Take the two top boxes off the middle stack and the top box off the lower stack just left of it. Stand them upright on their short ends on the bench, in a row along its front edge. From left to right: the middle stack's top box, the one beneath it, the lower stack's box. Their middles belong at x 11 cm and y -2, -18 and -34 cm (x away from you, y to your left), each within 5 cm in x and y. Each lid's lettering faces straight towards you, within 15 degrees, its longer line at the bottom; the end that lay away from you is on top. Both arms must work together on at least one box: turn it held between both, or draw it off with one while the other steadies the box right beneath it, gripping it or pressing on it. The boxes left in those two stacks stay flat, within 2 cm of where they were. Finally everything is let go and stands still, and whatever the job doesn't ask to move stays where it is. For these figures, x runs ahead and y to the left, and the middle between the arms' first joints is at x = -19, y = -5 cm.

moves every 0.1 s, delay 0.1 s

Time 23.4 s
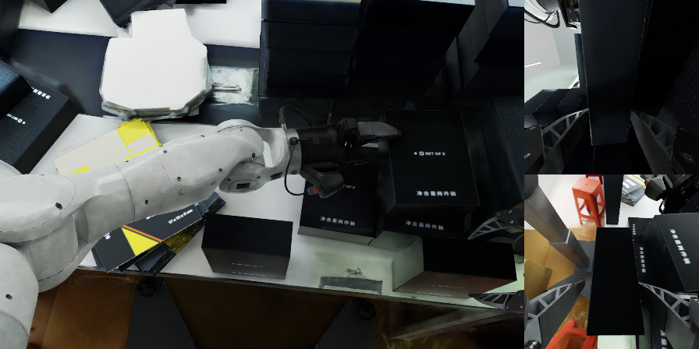C566 R578669285445583505511501599078e610598204 L555669338598514515486599497055e432628286

R496485502 L500500499500501500460
R492473503 L492499499
R489464502 L485498497
R489463503 L482497497
R490467503 L483497497
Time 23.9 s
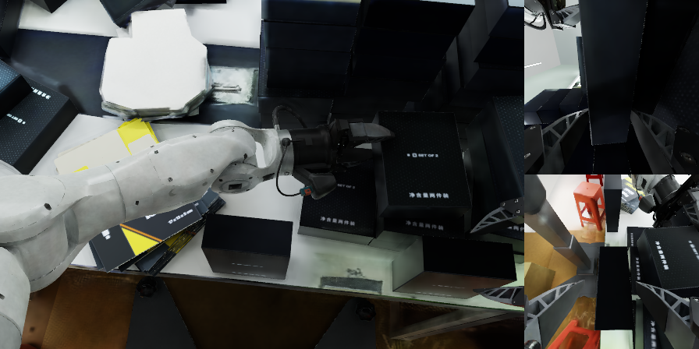C566 R574656285445583505511501599078e610598203 L550669337598514515486599497055e429628286

R492475503 L491497499
R494482503 L497497500
R497491501 L501497500
R499496501 L501497500
L500497501
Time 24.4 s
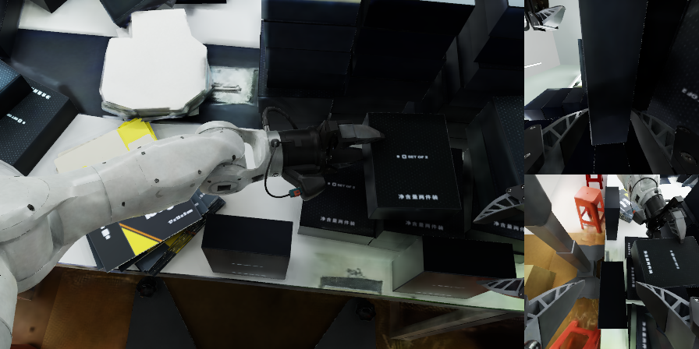C566 R572649286445583505511501599078e610598204 L548669337598515515486599497055e425627286

L500498501
L500498501
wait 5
L500500500500500500519
L500500500500500500519
L500500500500500500517
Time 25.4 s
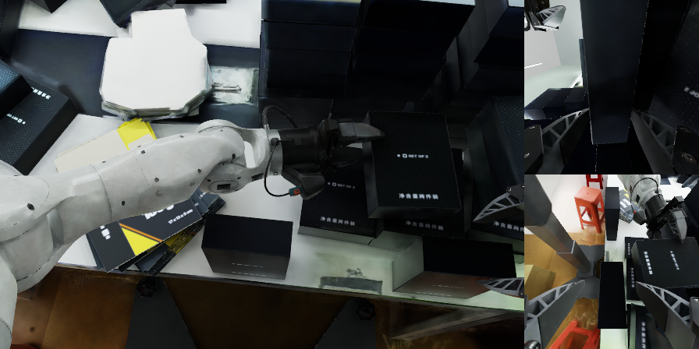C566 R572649286445583506511500599078e610598204 L548668337598514515486599497071e426627286

hold
L505502497501501499500
L511503495501503497500
L513503493501504496500
L511504494501503497500
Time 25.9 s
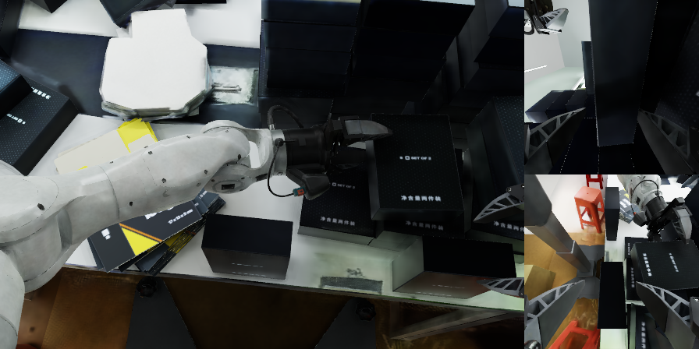C566 R572649286445583506511500599078e610598204 L551667336599509512491600499073e428628286

L506504497
L502504498
L499504499
L499503499
L499503499
L499503499
L499503499
L499502500
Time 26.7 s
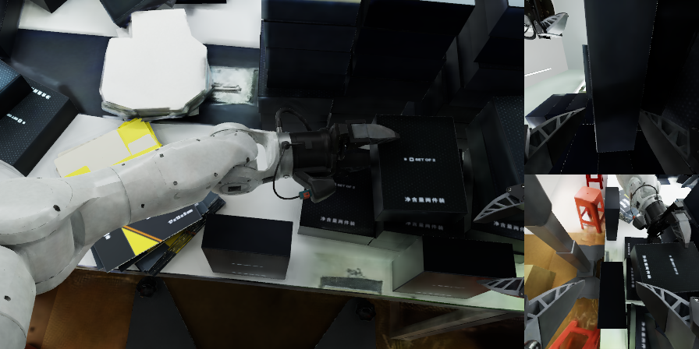C566 R572649286445583506511500599078e610598204 L553668335599508511492600500073e431629286

hold
hold
hold
L500501500500500500460
L500501500500500500460
L500500500500500500460
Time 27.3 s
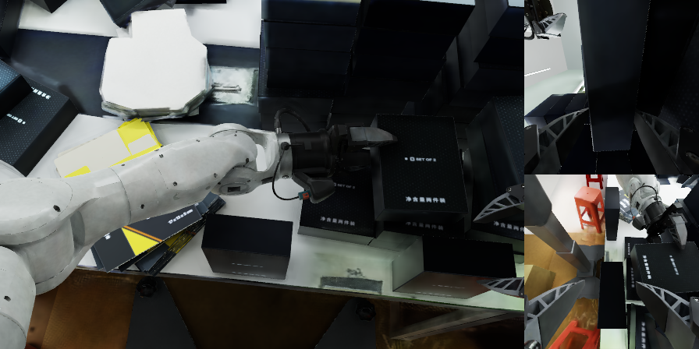C566 R572649286445583506511500599078e610598204 L552669335599509511491600500054e431629286

L500498500500500500460
L501498500500500500460
L501499500500500500460
L500489500500500498490
L499478499
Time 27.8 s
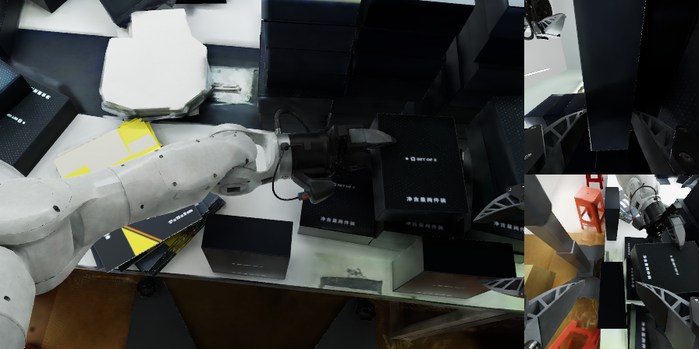C566 R572649286445583506511500599078e610598204 L552669335599509510491600500054e429628286

L496456500501500495490
L494440500503500493490
L478443497513502494490
L464453493522504497490e461488491
L453469493528504500490e458489486
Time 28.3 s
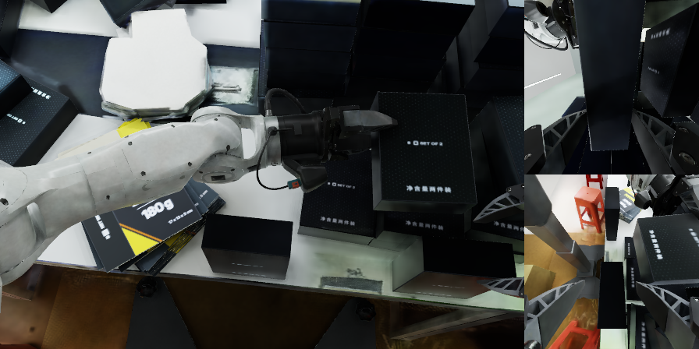C566 R572649286445583506511500599078e610598204 L543648333600502507497599517054e418622285

L451475491530504499490
L453481490530504501490
L458482489530504502490
R493494505501500501500 L467481487531505501490
R487488511501500502500 L474482486531505501490
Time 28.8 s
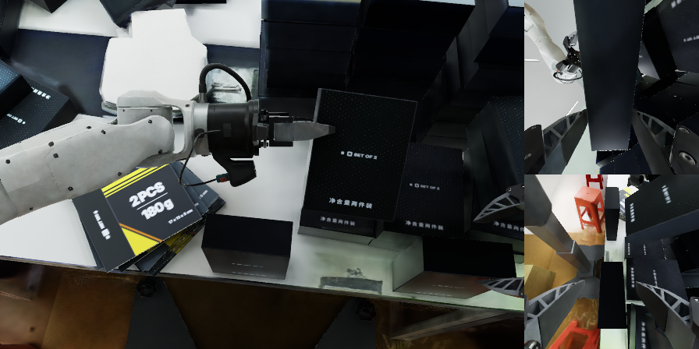C566 R571648286444583506511500599078e610597206 L521639328600501499500575567054e401616279

R475478521501500504500 L483482483531505501490e484493489
R467471529501500505500 L489482482531505501490e486495489
R464464533501499506500 L498479481531505501490
R463460534501499506500 L503480480531504501490
R466456533501499507500 L505480481527504500490
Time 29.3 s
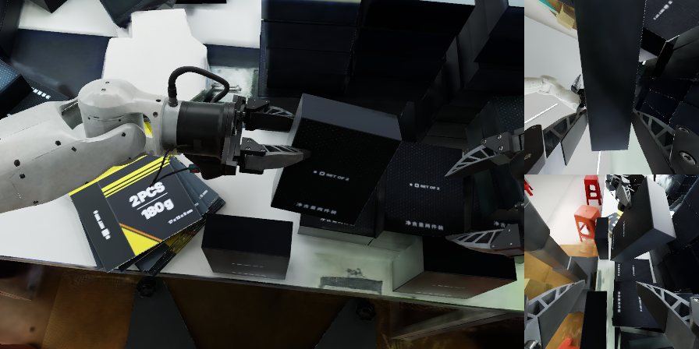C566 R556632300435576508512500599078e611589217 L516633319599506492506527596054e394612276

R469454531501499508500 L504483483523504500490
R466475523501500505500 L503487489518503500490
R461497514501500502500 L502489493512502500490
R461512505 L501492497506501499490
R463518502 L500494499
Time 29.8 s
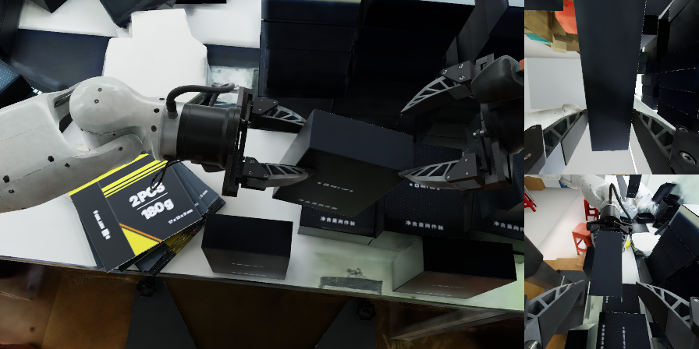C566 R538622312429569510512498599078e608581230 L517629313599509489511501599054e392609275

R471517500 L500496500
R479514498 L501496501
R490508499 L501496501
R496504498 L500496501
R499502499 L500497500
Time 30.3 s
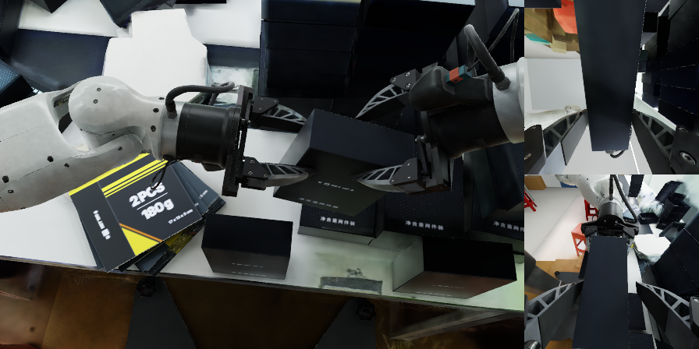C566 R530626312429569509511499599078e607580235 L517628313599509489511500599054e392609275

R500502500
R500502500
R500502500
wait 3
R500500500499500500460
R500500500500500500460
R500500500500500500460
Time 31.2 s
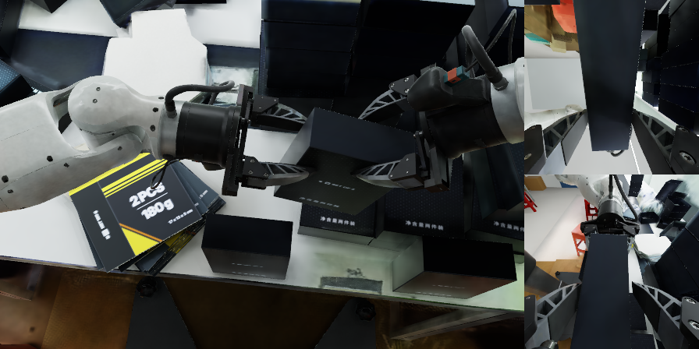C566 R529627312429570508511500599053e607580235 L517628314599508490510500599054e392609275

R500500500500500500460 L501501498
R500500501500500500460
R500500500500500500460
hold
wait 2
R500500500 L500500499500500501526
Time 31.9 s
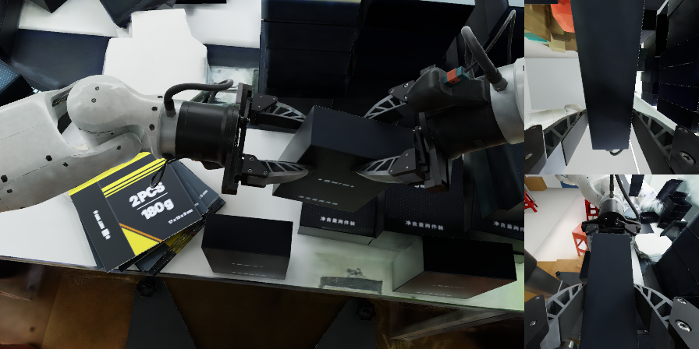C566 R529627312429570508511500599053e607580235 L517628314599508490510500599054e392609275

L500500499500500501526
L500501499500500500523
L498503504500499500505
R509499498 L491502504
R519499497 L484500503
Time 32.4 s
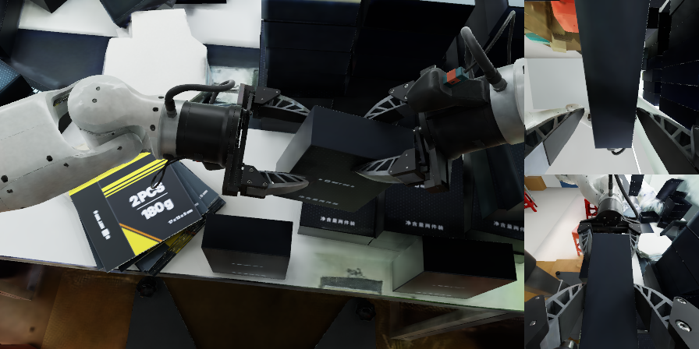C566 R530627311429570507511500599053e607580234 L517627313599508488512500599078e391608273

R519504495498507492490 L470498504
R514508492496513483490 L461496505
R505511479496512479490 L460496506
R502515473497510479490 L463496506
R498521460500495491490 L472497505
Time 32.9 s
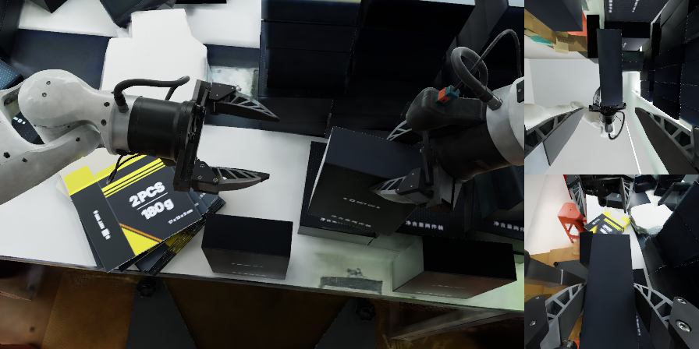C566 R537634304453588512530503595053e609581229 L500626314599508488512500599078e385606267

R498525451504482503490 L481498505
R500541464502486506490 L491498503
R501553482501494504490 L496498503
R501556492 L498498502
R499552493 L498499502
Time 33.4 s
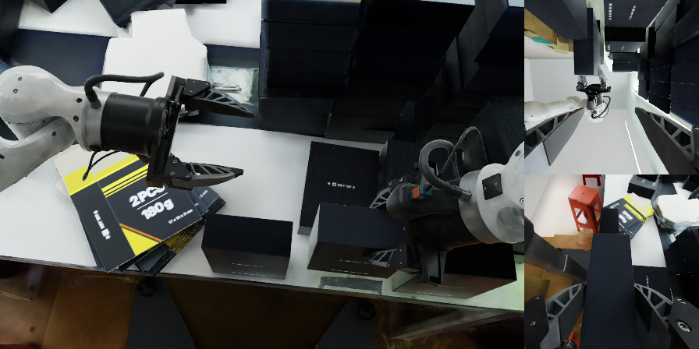C566 R536655291448585507511498599053e611587221 L495626315599508489511500599078e383604265

R500540496
R500530496
R500519498
R500514498 L500500500
R499507499
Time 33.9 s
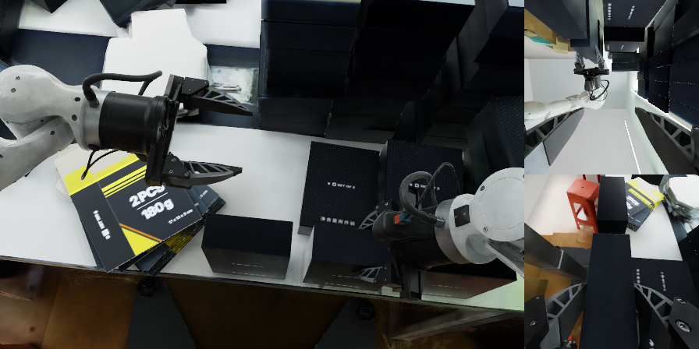C566 R536668290448585506511499599053e611589224 L495626316599508489511500599078e382604265

R499503499
hold
hold
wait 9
R500501499499500500527
R500501499499500500527
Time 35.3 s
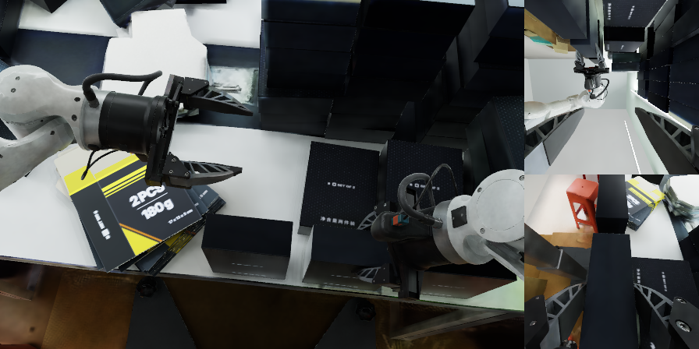C566 R536669290448585506511499599055e611589224 L495626316599508489511500599078e382604265

R500501499499500500523
R501500499500500500506
R505493499
R508487499
R515474502
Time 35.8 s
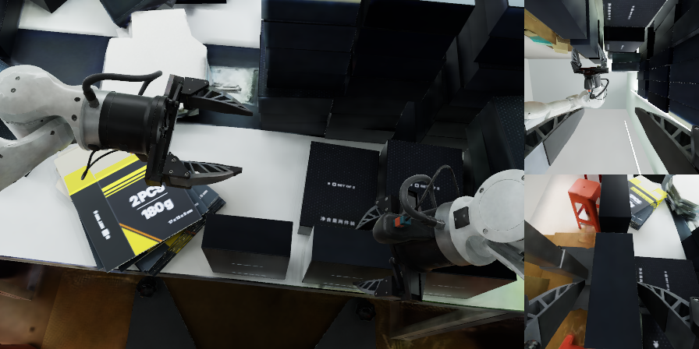C566 R537667289448585505510501599078e611589222 L495626316599508489511500599078e382604265

R521465501
R522463504
R520466504
R515475504
R510482503
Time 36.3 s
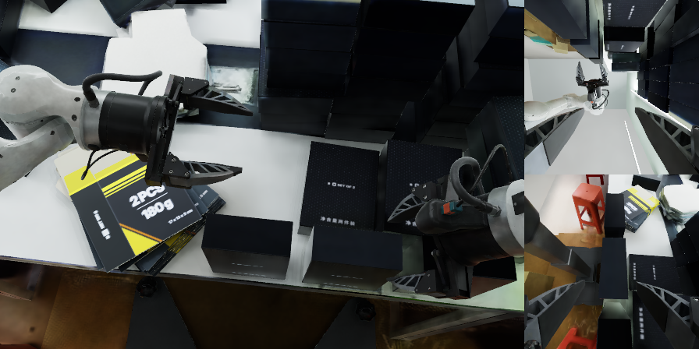C566 R546652288448585505510501599078e611592214 L495626316599508489511500599078e382604265

R505491502
R503496502
R502498501
R501498501
R501499502
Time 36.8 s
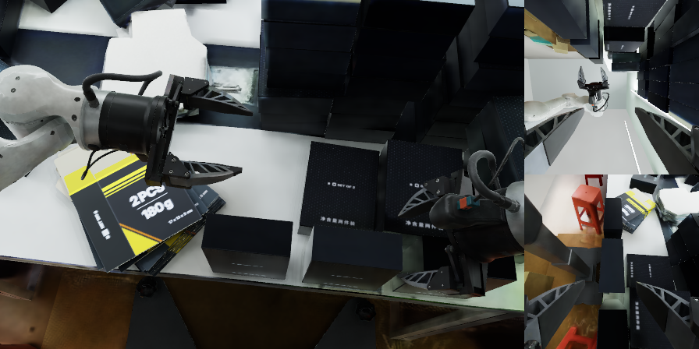C566 R547650288448585505510500599078e611592213 L495626316599508489511500599078e382604265

hold
hold
hold
hold
hold
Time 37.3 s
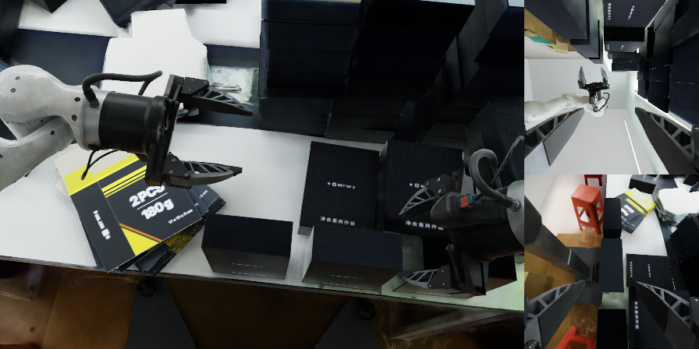C566 R547650288448585506511500599078e611592213 L495626316599508489511500599078e382604265

hold
hold
hold
hold
hold
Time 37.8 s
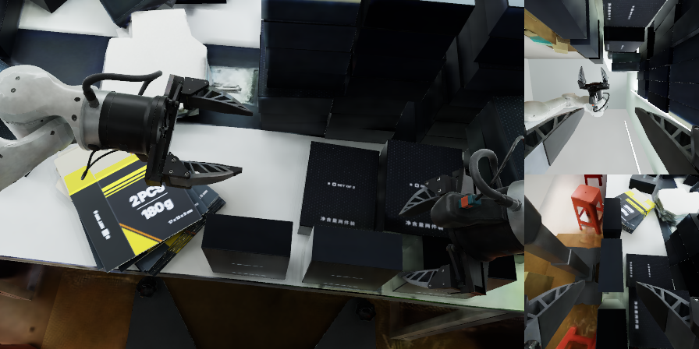C566 R547650288448585506511500599078e611592213 L495626316599508489511500599078e382604265

done
